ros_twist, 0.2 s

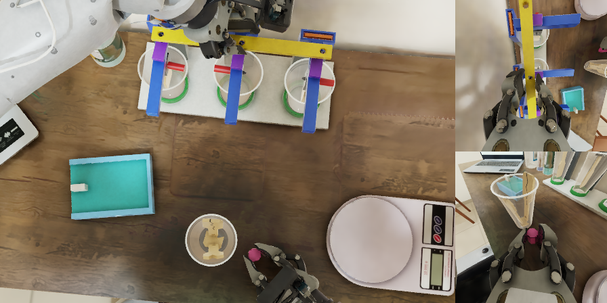R 221 -44 54, 55 79 -27, 82 -58 0, 21. L 518 22 218, 2 -48 -88, -100 2 -4, 20. Camera 227 -1 1007, 16 2 -99, 14 -99 0

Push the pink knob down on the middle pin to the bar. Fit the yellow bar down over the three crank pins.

right_twist: {linear: {x: 0.000, y: 0.000, z: 0.000}, angular: {x: 0.00, y: 0.00, z: 0.00}}
right_gripper: {position: 0.000}
left_twist: {linear: {x: 0.001, y: 0.006, z: -0.011}, angular: {x: 0.03, y: 0.00, z: 0.00}}
left_gripper: {position: 0.009}
